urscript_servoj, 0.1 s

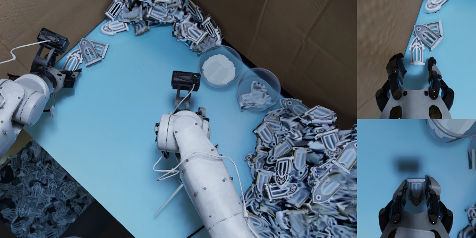R joints -40 -101 35 -46 -60 32 53, 519 75 13, 47 10 -88, 26 -97 2, 48. L joints 73 -51 -71 -77 52 5 -33, 519 435 31, 70 8 -71, -1 -99 -11, 59. Camera 202 -20 1022, 28 11 -95, 37 -93 0
servoj([-0.6971, -1.7657, 0.6163, -0.7985, -1.0523, 0.5546, 0.9313]) # right
rq_move(153) # right
servoj([1.2701, -0.8835, -1.2471, -1.3387, 0.9148, 0.0899, -0.5766]) # left
rq_move(129) # left

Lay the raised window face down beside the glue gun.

rq_move(244) # right
servoj([1.2768, -0.8878, -1.2447, -1.3331, 0.9173, 0.0918, -0.5657]) # left
rq_move(127) # left
